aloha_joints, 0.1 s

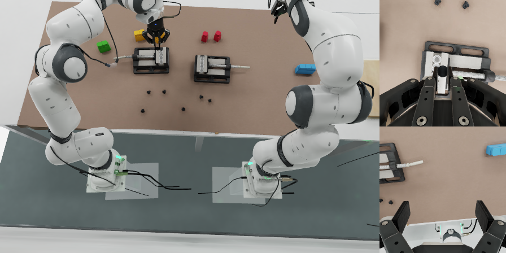R joints 0 -2 -1 -92 -1 86 7, 527 -405 353, -8 -1 -100, -12 -99 2, 88. L joints 16 34 -55 -87 19 92 132, 542 156 142, -30 2 -95, -17 98 7, 18. Camera -206 -27 1177, 31 0 -95, 4 -100 1
[0.272, 0.594, -0.966, -1.524, 0.330, 1.606, 2.301, 0.20, -0.002, -0.030, -0.011, -1.611, -0.012, 1.509, 0.120, 1.00]

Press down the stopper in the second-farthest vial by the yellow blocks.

[0.130, 0.860, -0.901, -1.205, 0.351, 1.416, 2.417, 0.00, -0.002, -0.030, -0.011, -1.611, -0.012, 1.509, 0.120, 1.00]
